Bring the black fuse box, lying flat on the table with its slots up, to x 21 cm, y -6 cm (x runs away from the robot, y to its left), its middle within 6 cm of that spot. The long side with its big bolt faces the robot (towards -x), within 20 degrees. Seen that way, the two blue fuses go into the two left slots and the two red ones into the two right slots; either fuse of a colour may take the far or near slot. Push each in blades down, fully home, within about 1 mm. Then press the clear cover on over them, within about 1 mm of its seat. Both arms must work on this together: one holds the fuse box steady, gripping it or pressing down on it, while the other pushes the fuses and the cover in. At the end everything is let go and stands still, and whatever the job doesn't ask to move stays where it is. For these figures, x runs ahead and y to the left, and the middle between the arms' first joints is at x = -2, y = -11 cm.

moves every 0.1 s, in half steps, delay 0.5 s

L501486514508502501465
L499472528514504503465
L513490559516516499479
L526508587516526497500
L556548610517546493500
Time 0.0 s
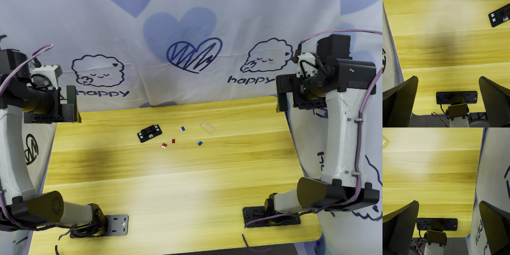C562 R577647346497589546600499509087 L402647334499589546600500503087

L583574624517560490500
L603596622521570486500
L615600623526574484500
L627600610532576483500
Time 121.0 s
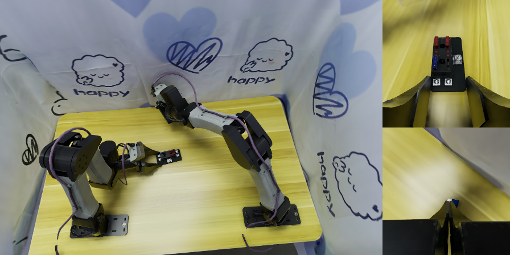C562 R469710378447565554571500570000 L467715328595515526526502404050

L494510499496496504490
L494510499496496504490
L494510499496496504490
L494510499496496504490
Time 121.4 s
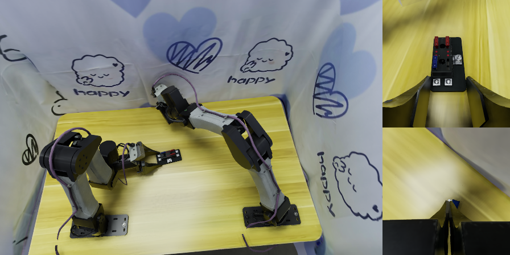C562 R468710378445565553570500572000 L467715328595515526526502404050

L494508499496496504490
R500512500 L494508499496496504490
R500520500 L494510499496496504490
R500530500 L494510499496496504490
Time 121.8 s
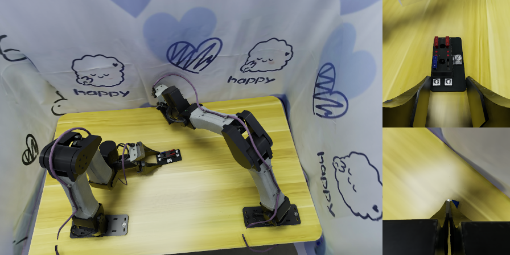C562 R469711378445564553569500572000 L467715328595515526526502404050

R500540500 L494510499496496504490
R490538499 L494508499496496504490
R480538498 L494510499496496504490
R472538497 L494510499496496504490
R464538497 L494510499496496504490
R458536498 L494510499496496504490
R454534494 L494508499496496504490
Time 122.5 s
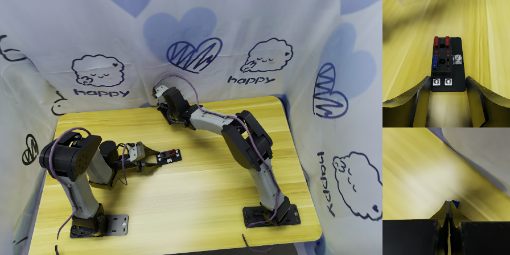C562 R468711378444563554569500572000 L467715328595515526526502404050

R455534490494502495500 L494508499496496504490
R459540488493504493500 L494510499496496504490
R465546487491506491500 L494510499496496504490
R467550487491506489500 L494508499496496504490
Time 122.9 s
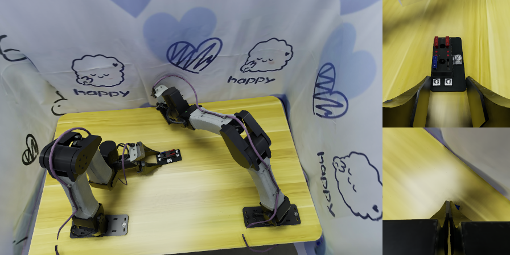C562 R467712379443562554569500572000 L467715328595515526526502404050

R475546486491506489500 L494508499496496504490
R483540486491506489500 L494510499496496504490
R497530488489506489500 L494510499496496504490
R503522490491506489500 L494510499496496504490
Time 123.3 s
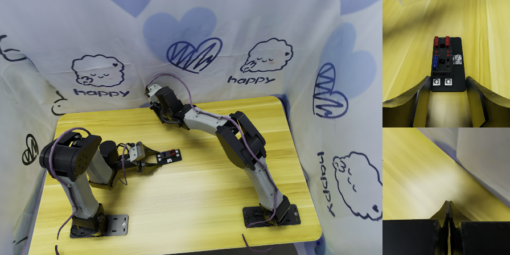C562 R460709379441559555568500574000 L467715328595515526526502404050

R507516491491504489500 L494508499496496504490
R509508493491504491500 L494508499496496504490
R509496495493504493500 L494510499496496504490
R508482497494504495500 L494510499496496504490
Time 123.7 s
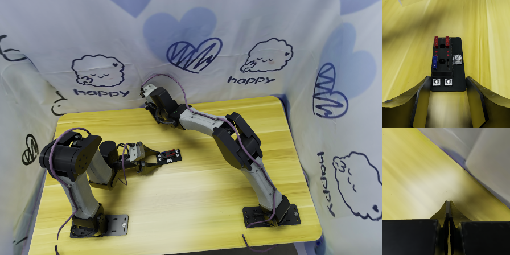C562 R456709379441559555568500574000 L467715328595515526526502404050

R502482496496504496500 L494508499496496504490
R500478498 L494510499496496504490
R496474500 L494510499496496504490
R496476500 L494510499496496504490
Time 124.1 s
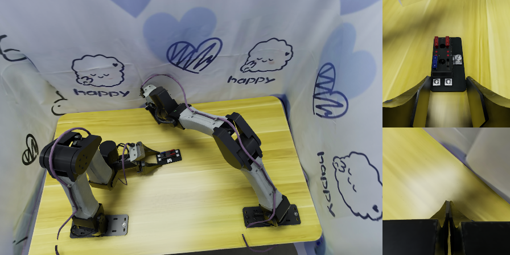C562 R457710378443562553568500573000 L467715328595515526526502404050

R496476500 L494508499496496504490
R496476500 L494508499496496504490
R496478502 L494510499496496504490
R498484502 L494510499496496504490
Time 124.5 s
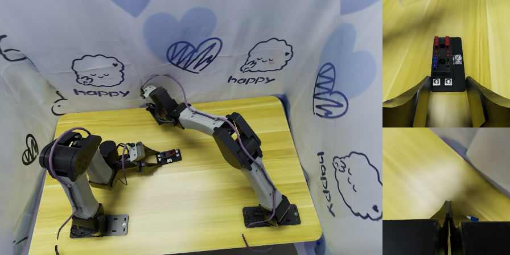C562 R458711377444565552568500573000 L467715328595515526526502404050

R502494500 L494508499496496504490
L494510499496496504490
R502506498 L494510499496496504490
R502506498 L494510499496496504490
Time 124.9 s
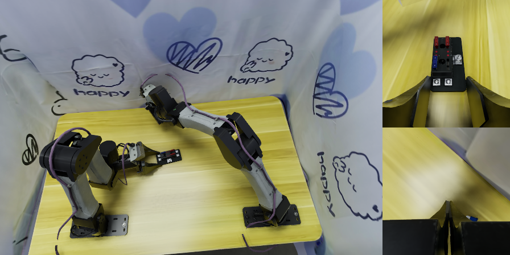C562 R458709377444565552568500573000 L467715328595515526526502404050

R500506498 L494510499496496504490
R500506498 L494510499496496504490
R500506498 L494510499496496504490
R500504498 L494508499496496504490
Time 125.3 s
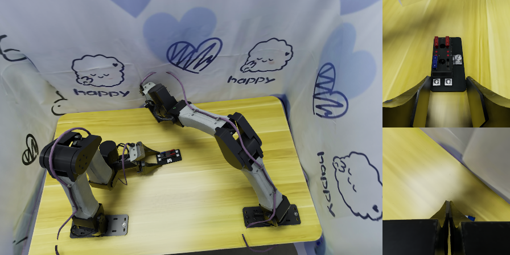C562 R458707378445564553569500572000 L467715328595515526526502404050

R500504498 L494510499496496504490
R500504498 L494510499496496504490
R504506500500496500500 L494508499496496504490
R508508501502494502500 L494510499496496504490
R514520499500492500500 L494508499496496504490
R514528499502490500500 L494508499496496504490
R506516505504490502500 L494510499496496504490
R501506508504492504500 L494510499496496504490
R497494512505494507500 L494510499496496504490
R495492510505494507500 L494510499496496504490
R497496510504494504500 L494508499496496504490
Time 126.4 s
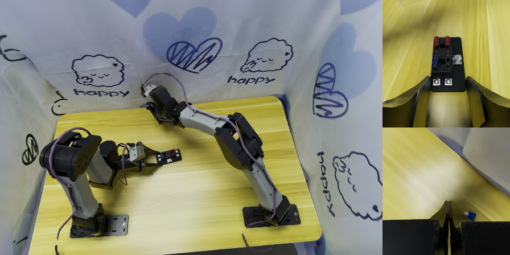C562 R460710376446566552569500572000 L467715328595515526526502404050

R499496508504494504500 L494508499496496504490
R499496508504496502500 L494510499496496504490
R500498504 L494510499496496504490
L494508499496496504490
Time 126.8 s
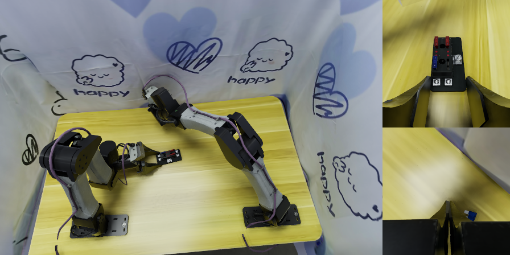C562 R460711376445566551568500573000 L467715328595515526526502404050

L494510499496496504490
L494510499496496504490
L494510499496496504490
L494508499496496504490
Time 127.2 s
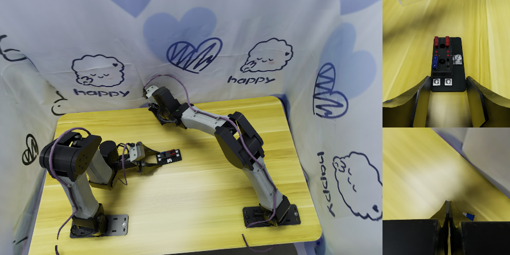C562 R460711377444565551567499574000 L467715328595515526526503404050

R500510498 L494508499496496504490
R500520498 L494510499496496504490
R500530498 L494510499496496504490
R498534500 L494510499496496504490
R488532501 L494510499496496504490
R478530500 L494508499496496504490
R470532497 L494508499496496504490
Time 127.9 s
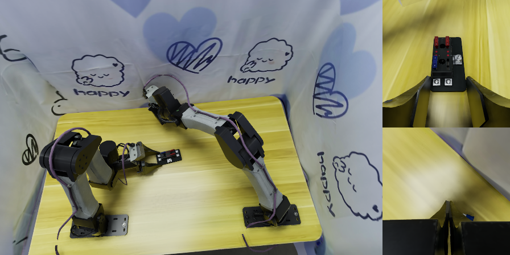C562 R460711377443564551566499575000 L467715328595515526526503404050

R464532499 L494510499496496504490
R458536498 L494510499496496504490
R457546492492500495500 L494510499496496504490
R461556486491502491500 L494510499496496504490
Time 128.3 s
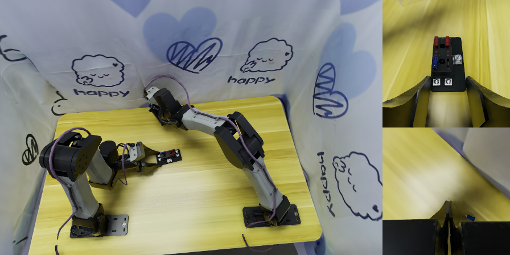C562 R460712377442563552566499575000 L467715328595515526526503404050

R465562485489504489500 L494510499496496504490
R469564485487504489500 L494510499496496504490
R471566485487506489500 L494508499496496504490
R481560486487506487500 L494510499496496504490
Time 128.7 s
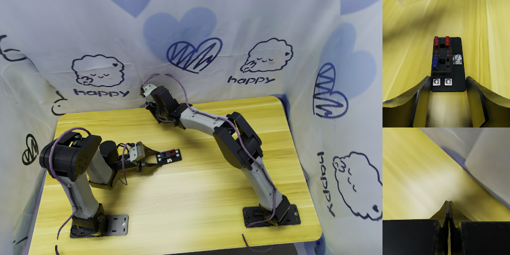C562 R456708379440559553566499576000 L467715328595515526526503404050

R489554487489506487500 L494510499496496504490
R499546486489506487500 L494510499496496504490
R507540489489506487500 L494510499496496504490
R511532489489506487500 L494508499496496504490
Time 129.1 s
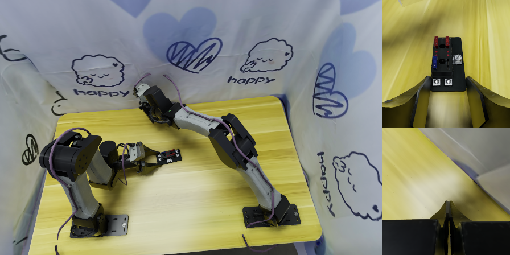C562 R449708379438558552564500577000 L467715328595515526526503404050

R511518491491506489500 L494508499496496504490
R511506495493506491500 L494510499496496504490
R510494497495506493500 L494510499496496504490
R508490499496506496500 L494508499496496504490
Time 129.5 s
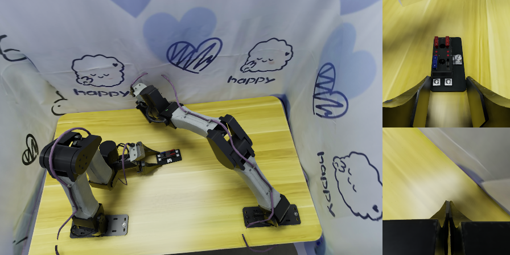C562 R447707378438559552564500577000 L467715328595515526526503404050

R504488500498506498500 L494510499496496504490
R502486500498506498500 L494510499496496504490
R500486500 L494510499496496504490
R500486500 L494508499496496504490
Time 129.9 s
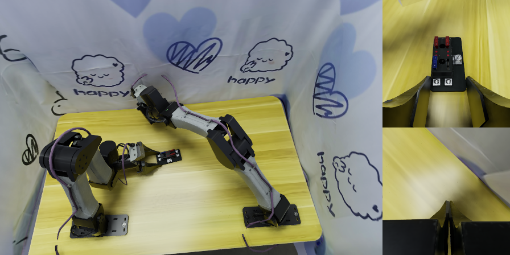C562 R449709377440563550564500577000 L467715328595515526526503404050

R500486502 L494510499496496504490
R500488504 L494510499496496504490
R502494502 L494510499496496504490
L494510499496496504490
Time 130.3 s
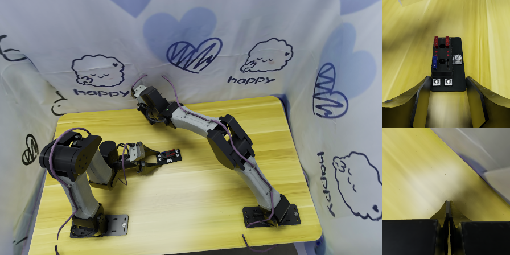C562 R449709376441564550564500577000 L467715328595515526526503404050

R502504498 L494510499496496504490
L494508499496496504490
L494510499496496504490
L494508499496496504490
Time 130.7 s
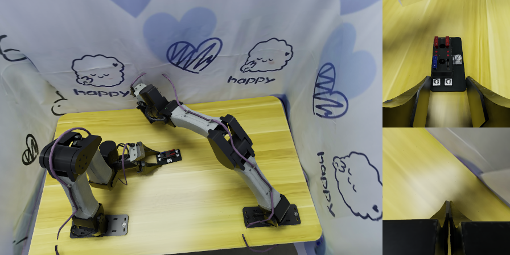C562 R449707377442564551566500575000 L467715328595515526526503404050

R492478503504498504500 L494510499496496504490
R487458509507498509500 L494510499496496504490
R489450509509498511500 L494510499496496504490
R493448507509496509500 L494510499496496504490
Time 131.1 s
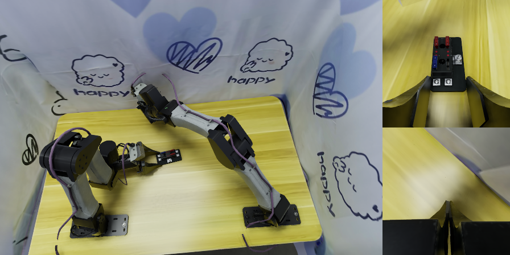C562 R450708377443565551567500574000 L467715328595515526526503404050

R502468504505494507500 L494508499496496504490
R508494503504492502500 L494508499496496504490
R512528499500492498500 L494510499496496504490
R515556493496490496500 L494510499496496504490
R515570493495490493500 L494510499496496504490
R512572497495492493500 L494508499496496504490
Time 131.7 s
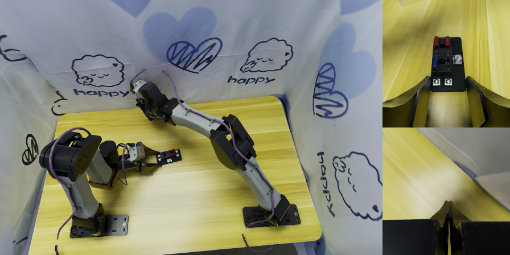C562 R449702378441562553567500574000 L467715328595515526526503404050

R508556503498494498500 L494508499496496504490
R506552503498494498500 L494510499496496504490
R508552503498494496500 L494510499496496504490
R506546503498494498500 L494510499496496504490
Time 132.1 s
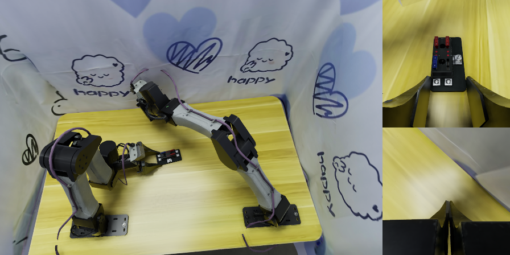C562 R450703377441562552566500575000 L467715328595515526526503404050

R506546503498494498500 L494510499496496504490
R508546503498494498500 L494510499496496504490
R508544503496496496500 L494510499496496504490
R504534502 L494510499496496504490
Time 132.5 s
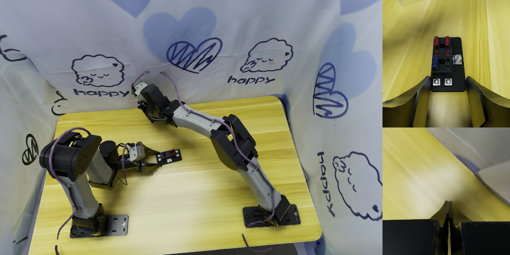C562 R451705376441563551565500576000 L467715328595515526526503404050

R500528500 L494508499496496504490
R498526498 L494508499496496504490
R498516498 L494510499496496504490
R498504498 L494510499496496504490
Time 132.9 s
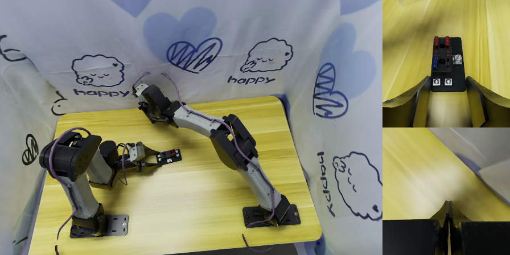C562 R451707376441563550564500576000 L467715328595515526526503404050

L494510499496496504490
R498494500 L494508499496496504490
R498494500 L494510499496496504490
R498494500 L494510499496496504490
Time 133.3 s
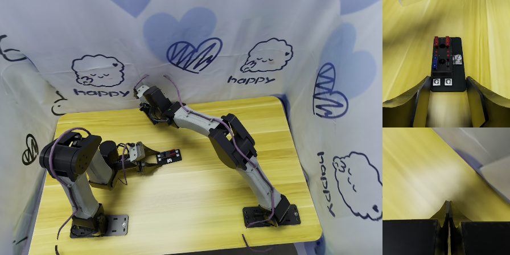C562 R452710377441564549564500577000 L467715328595515526526503404050

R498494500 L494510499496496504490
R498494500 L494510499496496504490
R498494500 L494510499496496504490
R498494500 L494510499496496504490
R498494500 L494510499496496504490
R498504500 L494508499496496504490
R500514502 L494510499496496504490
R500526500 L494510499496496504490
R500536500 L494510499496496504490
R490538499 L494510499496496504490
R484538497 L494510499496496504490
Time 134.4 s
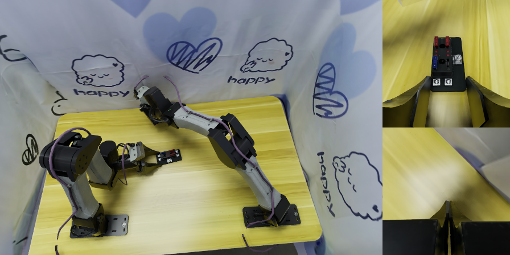C562 R452711377441565549564500577000 L467715328595515526526503404050

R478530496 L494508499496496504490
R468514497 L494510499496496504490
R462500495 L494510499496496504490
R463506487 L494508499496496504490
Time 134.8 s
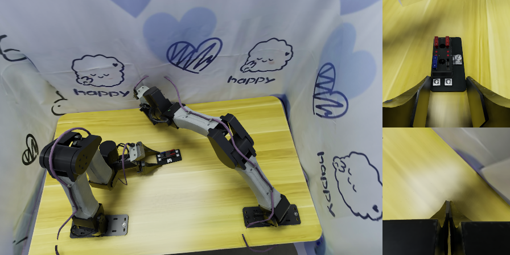C562 R451712377441564549564500577000 L467715328595515526526503404050

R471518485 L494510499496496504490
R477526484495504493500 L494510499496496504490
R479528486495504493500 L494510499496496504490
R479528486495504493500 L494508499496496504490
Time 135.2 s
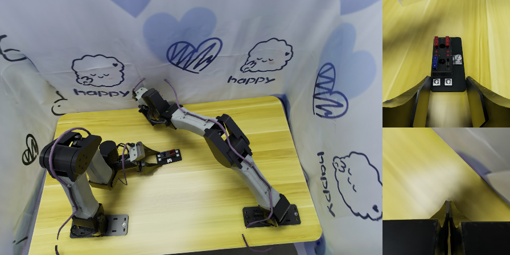C562 R448714378440563549563500578000 L467715328595515526526503404050

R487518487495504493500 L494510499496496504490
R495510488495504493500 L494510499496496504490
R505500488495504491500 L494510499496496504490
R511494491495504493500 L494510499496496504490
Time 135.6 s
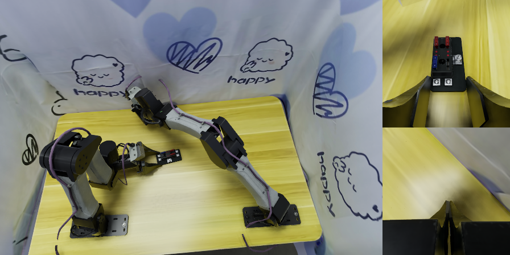C562 R441713378438561549562500578000 L467715328595515526526503404050

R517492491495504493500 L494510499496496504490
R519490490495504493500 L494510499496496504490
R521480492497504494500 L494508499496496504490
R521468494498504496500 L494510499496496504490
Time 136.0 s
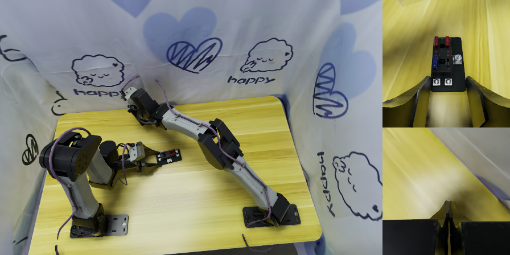C562 R438712377438561549562500579000 L467715328595515526526503404050

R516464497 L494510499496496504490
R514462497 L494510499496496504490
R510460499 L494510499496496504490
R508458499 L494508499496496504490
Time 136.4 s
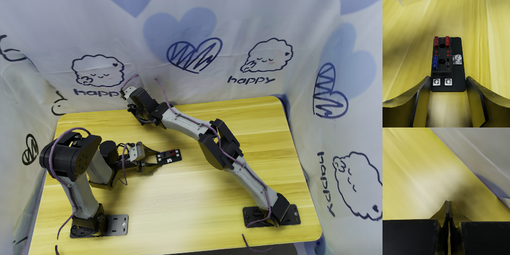C562 R439712377439563548562500579000 L467715328595515526526503404050

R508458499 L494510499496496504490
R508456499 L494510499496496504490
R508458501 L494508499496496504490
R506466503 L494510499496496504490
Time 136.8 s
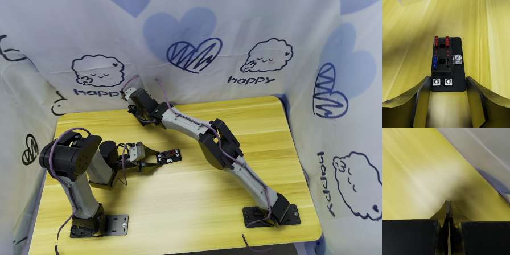C562 R440713376440565547562500579000 L467715328595515526526503404050

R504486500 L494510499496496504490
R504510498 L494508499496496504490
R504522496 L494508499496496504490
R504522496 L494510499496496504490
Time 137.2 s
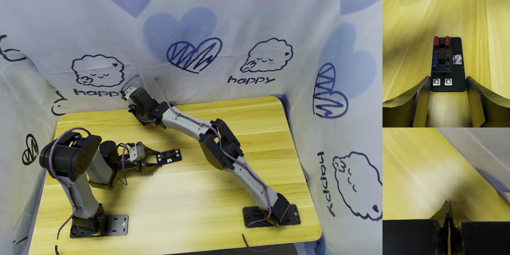C562 R440711376441565547562500578000 L467715328595515526526503404050

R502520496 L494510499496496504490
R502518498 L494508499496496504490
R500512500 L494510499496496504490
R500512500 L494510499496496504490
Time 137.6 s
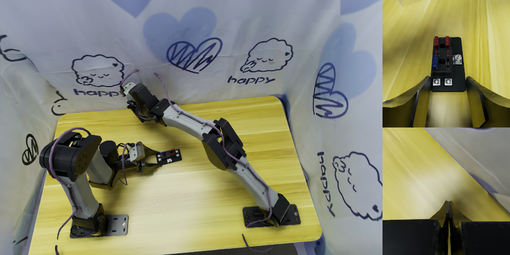C562 R440705376440563549563499578000 L467715328595515526526503404050

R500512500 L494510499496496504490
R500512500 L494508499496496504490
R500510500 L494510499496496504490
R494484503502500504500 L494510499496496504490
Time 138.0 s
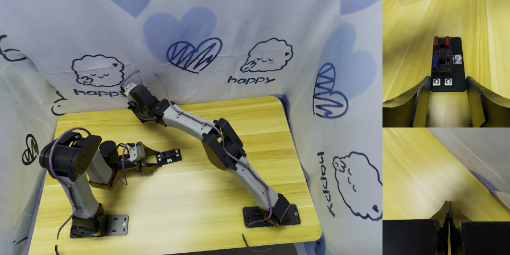C562 R441706376440564549563500578000 L467715328595515526526503404050

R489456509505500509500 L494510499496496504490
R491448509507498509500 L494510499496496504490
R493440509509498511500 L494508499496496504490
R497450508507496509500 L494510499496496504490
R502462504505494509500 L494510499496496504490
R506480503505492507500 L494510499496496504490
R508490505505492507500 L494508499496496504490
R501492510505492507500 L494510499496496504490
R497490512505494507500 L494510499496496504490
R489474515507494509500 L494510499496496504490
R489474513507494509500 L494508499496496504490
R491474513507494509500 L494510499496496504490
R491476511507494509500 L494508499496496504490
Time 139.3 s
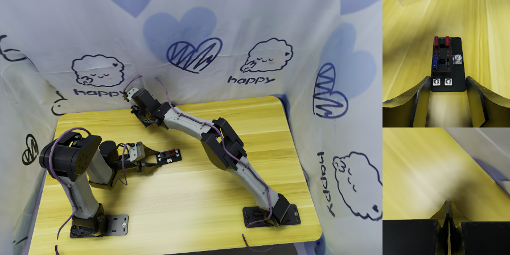C562 R444713374443568546563500578000 L467715328595515526526503404050

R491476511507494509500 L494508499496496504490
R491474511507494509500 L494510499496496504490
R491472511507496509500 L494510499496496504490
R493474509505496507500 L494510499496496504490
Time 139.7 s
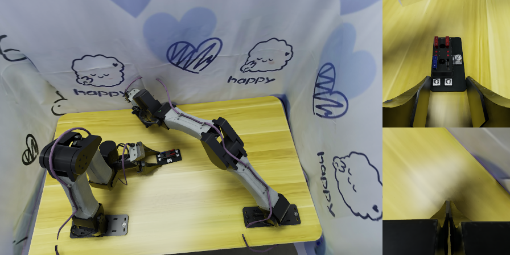C562 R444714374443568546563500578000 L467715328595515526526503404050

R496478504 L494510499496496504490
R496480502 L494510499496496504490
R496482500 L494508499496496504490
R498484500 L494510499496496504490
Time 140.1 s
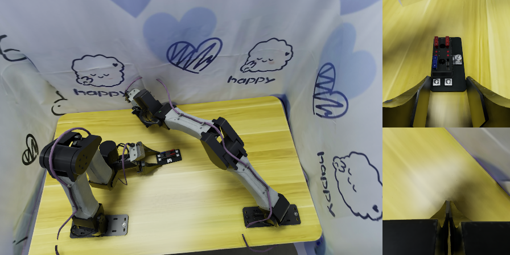C562 R444714375441566546562500579000 L467715328595515526526503404050

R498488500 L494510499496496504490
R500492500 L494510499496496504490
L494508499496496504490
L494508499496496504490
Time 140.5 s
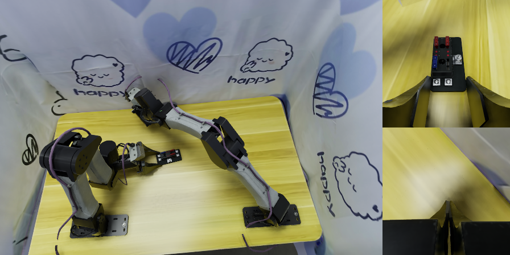C562 R443713376440565546560500580000 L467715328595515526526503404050

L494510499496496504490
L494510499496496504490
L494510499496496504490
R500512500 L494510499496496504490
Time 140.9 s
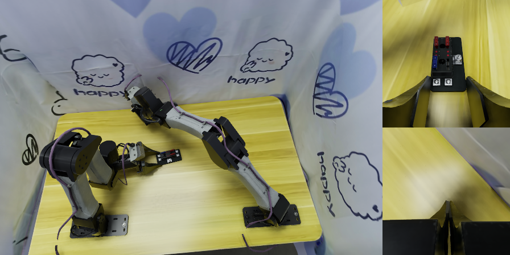C562 R443711376439564547560500580000 L467715328595515526526503404050

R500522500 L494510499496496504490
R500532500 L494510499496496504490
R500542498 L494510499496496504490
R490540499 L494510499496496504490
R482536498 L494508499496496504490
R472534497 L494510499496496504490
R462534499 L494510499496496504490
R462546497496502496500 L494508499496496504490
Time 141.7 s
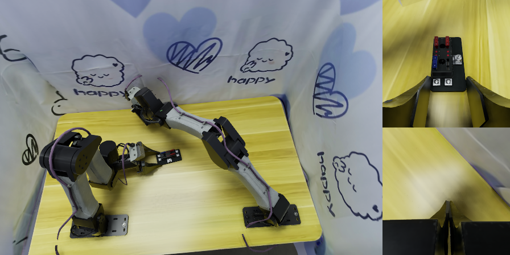C562 R443711376439564547560500580000 L467715328595515526526503404050

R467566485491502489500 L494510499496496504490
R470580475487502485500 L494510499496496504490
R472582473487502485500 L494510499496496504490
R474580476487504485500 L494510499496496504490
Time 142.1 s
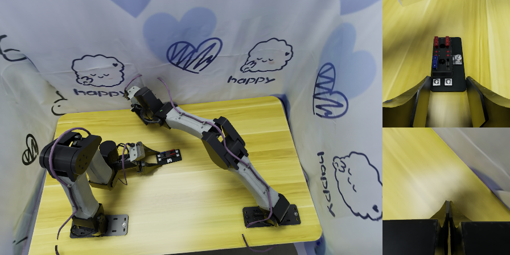C562 R441709377437561548560500580000 L467715328595515526526503404050

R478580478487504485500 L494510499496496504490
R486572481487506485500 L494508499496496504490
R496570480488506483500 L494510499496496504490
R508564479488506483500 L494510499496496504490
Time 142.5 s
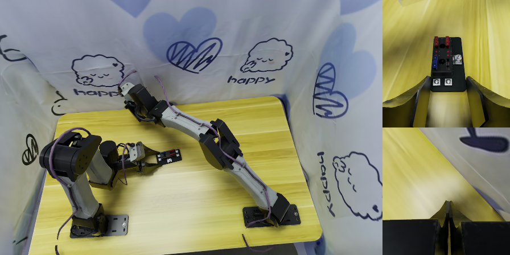C562 R434706378434557549559500581000 L467715328595515526526503404050

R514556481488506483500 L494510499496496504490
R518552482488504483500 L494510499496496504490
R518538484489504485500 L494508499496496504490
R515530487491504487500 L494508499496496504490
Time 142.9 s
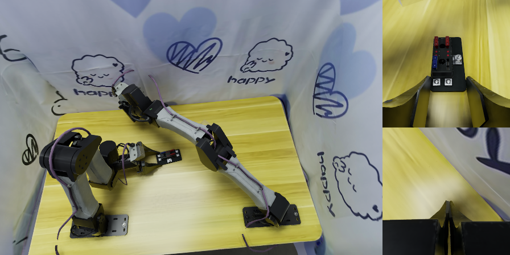C562 R429705378433557548559500581000 L467715328595515526526503404050

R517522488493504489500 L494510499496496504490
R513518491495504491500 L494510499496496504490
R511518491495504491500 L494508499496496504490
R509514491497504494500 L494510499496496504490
